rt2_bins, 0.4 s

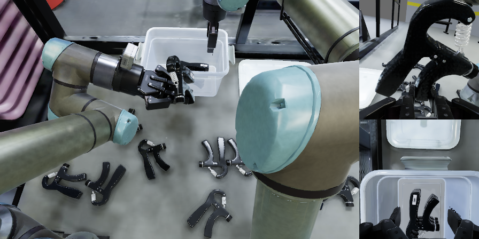R 691 -62 203, 0 0 -100, -100 2 0, 73. L 390 16 307, -11 -94 -32, -99 6 15, 24. Camera 75 1 765, 47 5 -88, 5 -100 -2

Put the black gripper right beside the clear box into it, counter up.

0 128 128 128 128 128 128 43 122 128 139 122 146 127 255
